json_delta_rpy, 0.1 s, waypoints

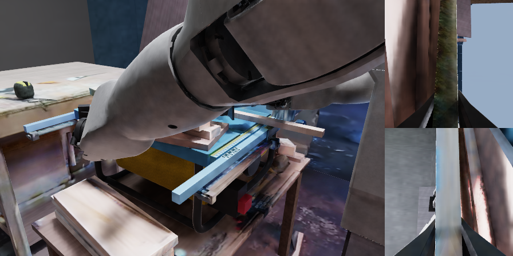R 440 236 405, 63 78 -7, -3 -7 -100, 27. L 538 366 400, 54 -84 -6, 2 -6 100, 27. Camera -21 783 617, 61 -70 -37, -75 -66 0

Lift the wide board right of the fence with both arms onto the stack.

{"right": {"position": {"x": -5.6, "y": 6.1, "z": 0.1}, "rotation": {"roll": 0.9, "pitch": 0.4, "yaw": 0.8}, "grip": 0.01}, "left": {"position": {"x": -1.8, "y": 4.6, "z": -4.0}, "rotation": {"roll": 0.1, "pitch": 0.2, "yaw": -0.2}, "grip": 0.00}}
